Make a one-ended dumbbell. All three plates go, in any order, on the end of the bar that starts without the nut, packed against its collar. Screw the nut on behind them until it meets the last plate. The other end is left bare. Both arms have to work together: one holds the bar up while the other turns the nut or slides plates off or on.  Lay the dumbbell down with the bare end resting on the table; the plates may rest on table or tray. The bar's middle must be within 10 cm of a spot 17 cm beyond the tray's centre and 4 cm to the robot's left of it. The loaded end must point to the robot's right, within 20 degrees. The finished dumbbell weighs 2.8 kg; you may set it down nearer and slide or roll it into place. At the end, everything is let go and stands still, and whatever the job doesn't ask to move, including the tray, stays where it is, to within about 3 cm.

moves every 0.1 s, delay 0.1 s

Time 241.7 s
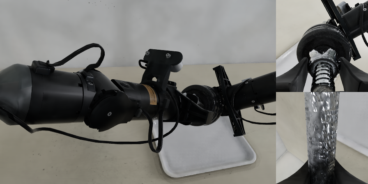C542 R536591334432568529519554418021 L524575320567556548565485426046

R496488504501501503490 L502500502568551545500
R496488505501501504490 L502500502567551545500
R496487505502501503490 L502499502568551545500
R496487505502501503490 L502499502567551544500
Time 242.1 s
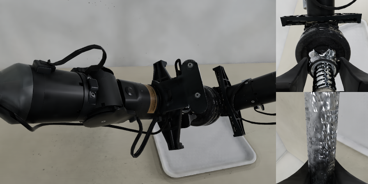C542 R536591334433568529518553417021 L524575321568555549503564423046

R496487505502501503490 L502499502567551544500
R497487505503500503490 L502499502567552545500
R497487505503500503490 L502499501567552545500
R497487505503500503490 L503499502567552545500
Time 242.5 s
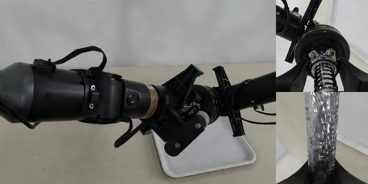C542 R536591334432568529517553417021 L524574321569554549439579498046

R497487505503500503490 L503499502585565558500
R497488505503501503490 L503499502589566558500
R497488504502501503490 L503498502578559553500
R497487505502501503490 L503498501551539535529
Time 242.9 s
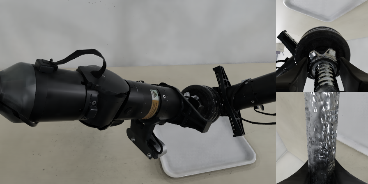C542 R536591334432568529518553417021 L525574321569555547445498583046

R497487504502501503490 L503498500530524521529
R497487504502501503490 L503498500514512511518
R497488504502501503490 L503498500506506505500
R497488504502501503490 L503498500503503503500
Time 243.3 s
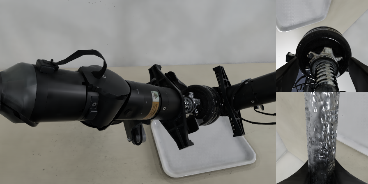C542 R536591334432568529518554418021 L525575321569555547474459587074

R497487504502501503490 L503498500502502502500
R497487504502501503490 L503498500501502502500
R497487504502501503490 L502498501
R497488504502501503490 L502498501
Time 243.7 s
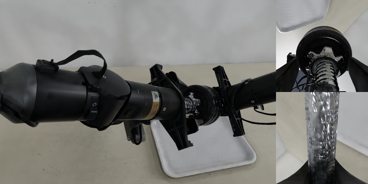C542 R536591334432568529518554418021 L525574320569555547475457587074

R497488504501501503490 L502499501
R497488504501501503490
R497487504501501503490
R497487504501501503490
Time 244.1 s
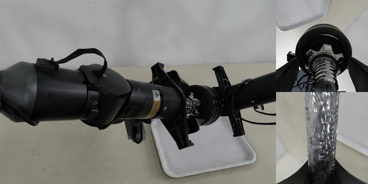C542 R536591334432568529518554418021 L526574320570555546477456587074

R497487505502501503490
R496487505502501503490
R496487505502501503490
R497487505502501503490 L499500501500500500500
R497487505502501503490 L499501501
R496487505502501503490 L499501501457467472500
R496487505502501503490 L499501501414435443500
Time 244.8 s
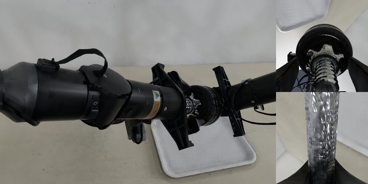C542 R536591334432568529519554418021 L526574320570555546474460588074

R496487505502501503490 L499501501381410421500
R497487505502501503490 L498501501370401414500
R497487505502501503490 L498501502367399413500
R496487505502501503490 L497502501365399412500
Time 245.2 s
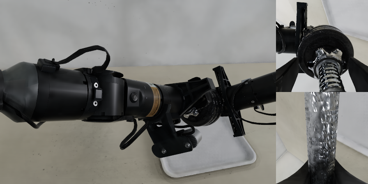C542 R536591334432568529519554418021 L526574321569553548439579500074

R496487505502501503490 L498502500365399411500
R497487505502501503490 L499502500365399411500
R497487505502501503490 L498503499365400411500
R496487505502501503490 L498503499365400411500
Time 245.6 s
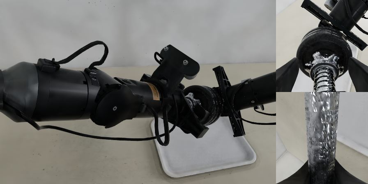C542 R536591334432568529519554418021 L525575321568556548565485426074

R496487505502501503490 L499503499366400410500
R496487505502501503490 L499502498366399410500
R496487505502501503490 L499502499367399411500
R496487505502501503490 L500501499386414424500
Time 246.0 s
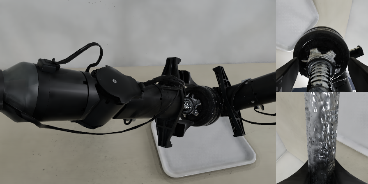C542 R536591334432568529519554418021 L525574321569555546495440580074

R496487505502501503490 L500501499410432440500
R496487505502501503490 L501500498448460465465
R497487505502501503490 L501500499475481483465
R496487505502501503490 L501500498491493494478
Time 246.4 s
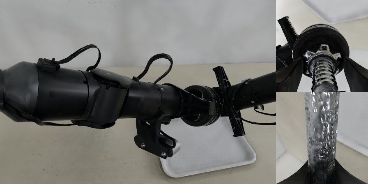C542 R536591334432568529519554418021 L525574322569554548429539559054

R496487505502501503490 L500501499496497498494
R496487504502501504490 L499501499497498498494
R496487504502501504490 L499500499498498499493
R496487504502501503490 L500499499
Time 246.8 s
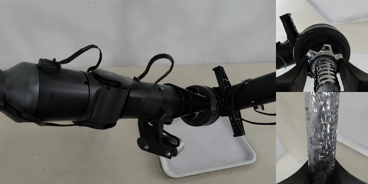C542 R536591334433568529519554418021 L525574322569554548428543554046

R496487504501501503490 L501498499499500499504
R496487504501501504490 L502499498523518515500
R496487504501501504490 L502499498547536531500
R496487504501501504490 L502499499567551544500
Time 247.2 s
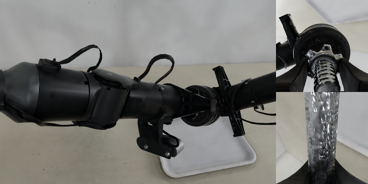C542 R536591334433568529519554418021 L525574322569554548430533563046

R496487504502501503490 L502499499574556549500
R496487504502501503490 L501500499576558550500
R496487504502500503490 L501500499576558551500
R496487504502500503490 L502500497553541535500
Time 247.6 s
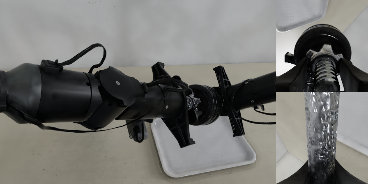C542 R536591334433568530517553417021 L526574321569555547485447583046

R496487503503499503490 L502498496529524519500
R495487503503499503490 L502498497536528524500
R495488503503498502490 L501499498554541536500
R495488503503498502490 L501498498570554547500
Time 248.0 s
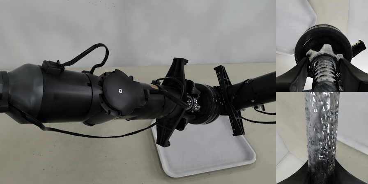C542 R536591335433568530515552416021 L526575321569555547530419551046

R495488502504498502490 L501498498576558551500
R495488502504498502490 L501498498578559552500
R495489502504498502490 L501498498579560552500
R495489502503498502490 L503495498555542536500
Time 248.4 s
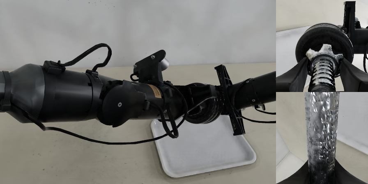C542 R537591335433567530515553417021 L526576321567557547574448457047

R495489502502499502490 L504493497531524519500
R495489502 L504493498536527522500
R494489502 L504493498553541533500
R494489502501500503490 L504493498570554545500
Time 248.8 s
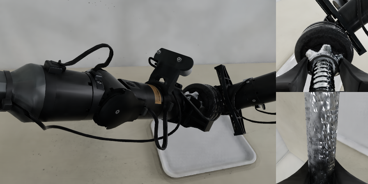C542 R537591335433567530517554417021 L525576322567557548559498420046

R494489502501500503490 L505493497576558549500
R494489502502500503490 L506492496578559550500
R495489503502500503490 L506493495578560550500
R495489503502500503490 L507493494554542533500
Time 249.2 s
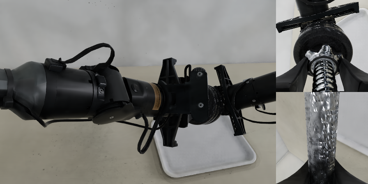C542 R537591335432567530517553417021 L525576323567556550486575435046

R495489503502500502490 L508492493530525518500
R495489504502499502490 L508493493536529522500
R496489504503500502490 L508494493553542534500
R496488504503499502490 L508494493571555545500
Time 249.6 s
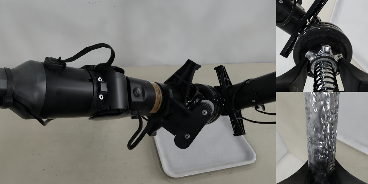C542 R536591334432567530516553417021 L526575324567554550446583483046

R496489504503499502490 L507495493576559549500
R495489504503500502490 L507496493577560550500
R495489504503500502490 L506496494578559551500
R495488504502500502490 L504497495553541535500
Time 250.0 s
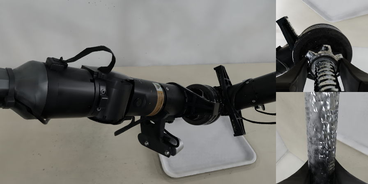C542 R536591334432567530517553417021 L527574323569553548434522571046

R496488504502500502490 L503498496529522519500
R496488504502500503490 L502497497510508506529
R496488504502500503490 L502497497504504502529
R495488504502500503490 L502497497503503502519
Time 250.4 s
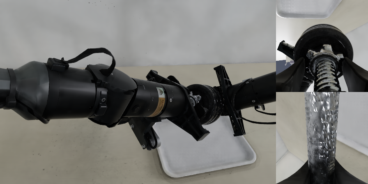C542 R536591334432567530517554417021 L528574322570554547454484587064

R495488504502500503490 L501497498503503502500
R495488504502500503490 L501497498503502502500
R495488503502500503490 L501497499502502501500
R495488504502500503490 L501497499
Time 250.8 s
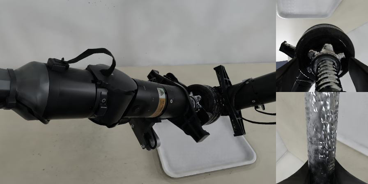C542 R536591334432567530518554418021 L528574322570554546456482588075

R495488504501500503490 L500497500
R495488504501501503490 L500497500
R495488504501501503490 L500498500
R495488504501501503490 L499498501
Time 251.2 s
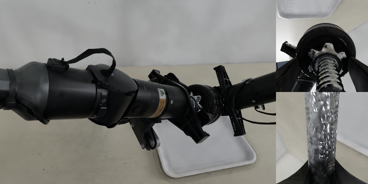C542 R536591334432567530518554418021 L528574321571554546457480588075

R495488504501501503490
R495488504501501503490
R496488504501501503490
R496488504501501503490
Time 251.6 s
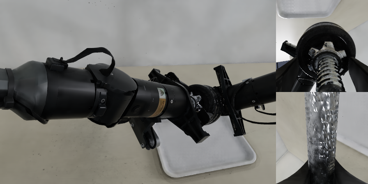C542 R536591334432567530518554418021 L528574321571554546458480588075

R496488504501501503490
R495488504501501503490
R495488504501501503490
R495488504501501503490
R496488504501501503490
R496488504502501503490 L499502502500499501500
R496488504502501503490 L498503505
R495488504501501503490 L498503505461470476500
R495488504501501503490 L499503503423442450500
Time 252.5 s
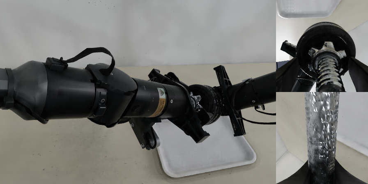C542 R536591334432568530518554418021 L528574321571553546455484588075

R495488504501501503490 L500503502393421430500
R496488504502501503490 L499504502383413424500
R496488504502501503490 L499504502380412422500
R496488504501501503490 L498505502379412422500
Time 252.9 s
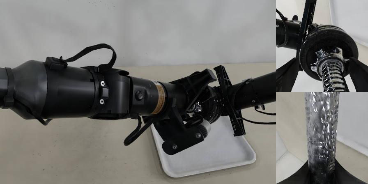C542 R536591334432568530518554418021 L528573323570552549445583490075

R495488504501501503490 L499505501379412421500
R495488504501501503490 L499506500378412421500
R495488504501501503490 L499507500378412421500
R496488504501501503490 L498507499378413421500
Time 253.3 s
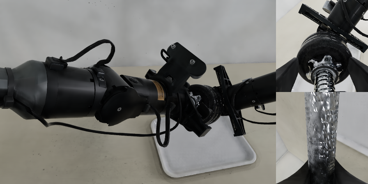C542 R536591334432568530518554418021 L527574323568554549562493422075

R496488504502501503490 L499507499379413421500
R496488504502501503490 L500507498379413421500
R495488504502501503490 L500506498380413421500
R495488504501501503490 L501505498380413421500
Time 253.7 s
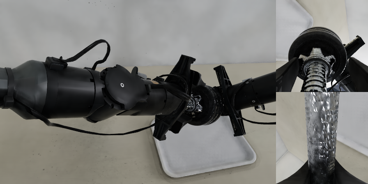C542 R536591334432568530518554418021 L527574323569555547518424562075

R495488504501501503490 L502505498447462465467
R496488504501501503490 L502504498513510509467
R496488504501501503490 L502504499564548543480
R495488503502500503490 L501504500582560555500
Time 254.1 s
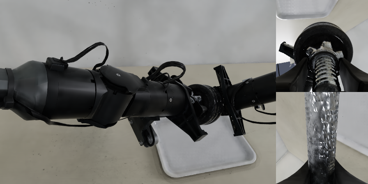C542 R536591335433568530517554417021 L528573322570554546468466588046

R495488503502500503490 L500504501586564558500
R495489503502499503490 L500504502587564558500
R494489502502499502490 L500503503588565558506
R494489501502498502490 L500501503589566559500
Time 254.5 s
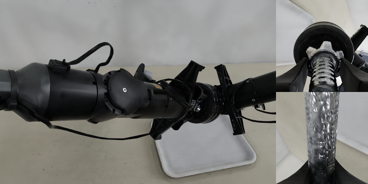C542 R537590335433567531515553417021 L528575321569556546555419517046

R494490501502498502490 L501500502589566558500
R494490501503498502490 L502498502589566558500
R494490501503498502490 L502497502588566557500
R494490501502498502490 L504496501588567557500
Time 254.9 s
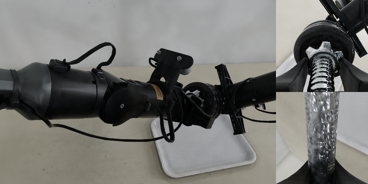C542 R537590335433567531515554417021 L526577323566558548559500419047

R494490501502499502490 L505495500579560551500
R494490501 L505495499570554545500
R495490502 L506496497563549540500
R495490502 L506497496559547539500
